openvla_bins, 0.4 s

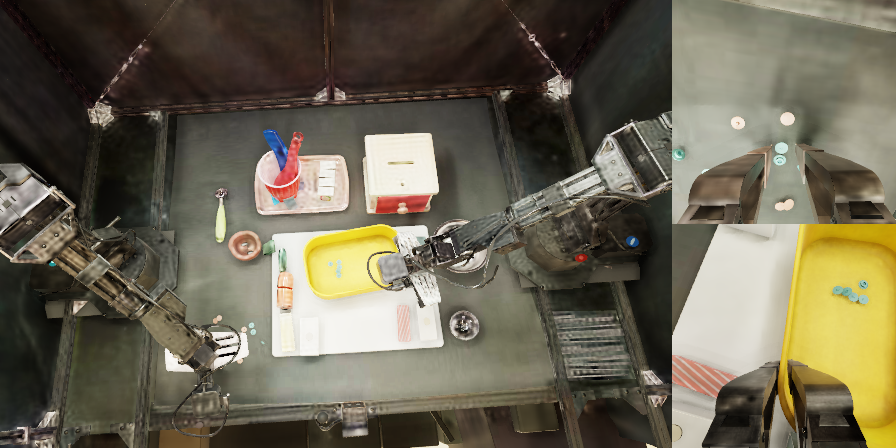R 110 129 941, -53 45 72, -32 -89 32, 5. L -244 267 931, -1 35 94, -98 16 -8, 20. Camera 976, -1 -36 -93

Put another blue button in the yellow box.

128 128 128 128 128 128 0 127 129 130 128 128 128 71
